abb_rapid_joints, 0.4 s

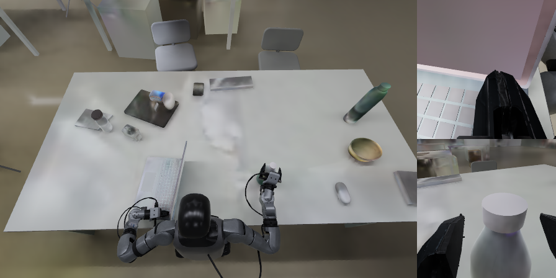R joints 16 -54 -28 -23 66 13 -20, 300 -372 220, 94 -33 -7, -33 -95 0, 71. L joints 34 64 7 -3 -32 -38 -71, 103 171 63, 10 -89 -44, -99 -7 -8, 0. Camera -83 -29 1189, 50 -1 -87, -1 -100 1
T_ROB_R: MoveAbsJ [16.3,-54.5,-28.5,-23.3,65.5,12.6,-20.4], vmax, fine, tool0;
T_ROB_R: g_MoveTo 70.8;
T_ROB_L: MoveAbsJ [33.5,64.1,7.2,-2.9,-31.7,-37.9,-71.1], vmax, fine, tool0;
T_ROB_L: g_MoveTo 0.0;

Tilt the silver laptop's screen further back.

T_ROB_R: MoveAbsJ [31.7,-47.5,-36.6,-37.0,65.9,10.4,-20.0], vmax, fine, tool0;
T_ROB_R: g_MoveTo 72.4;
T_ROB_L: MoveAbsJ [30.3,64.2,1.1,-19.2,-24.7,-24.4,-59.4], vmax, fine, tool0;
